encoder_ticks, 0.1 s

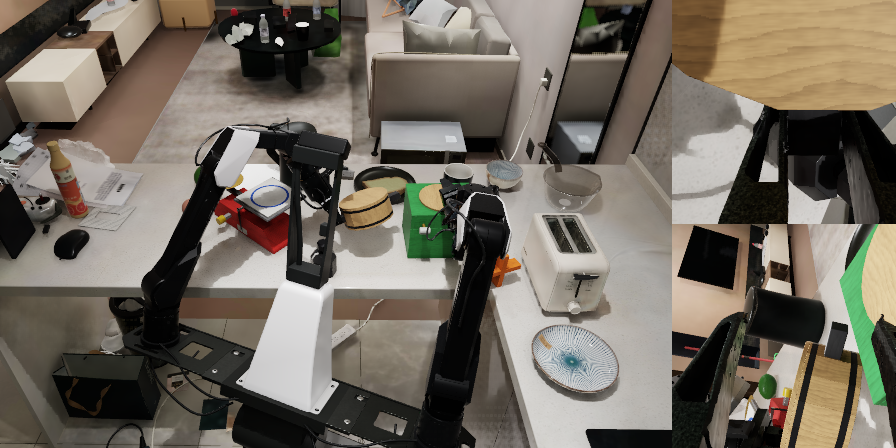R joints 12 87 -40 -60 19 66, 449 -199 239, 85 51 -13, 5 -32 -95, 56. L joints -31 114 -110 49 -16 12, 389 60 119, 3 -55 -84, -67 -63 39, 22. Camera -623 -373 1003, 71 31 -63, 39 -92 -1
2181,3035,1596,1361,2269,2794,56,1698,3347,797,2608,1866,2184,22

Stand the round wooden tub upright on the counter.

2182,3036,1596,1360,2268,2794,55,1717,3315,857,2539,1773,2138,0
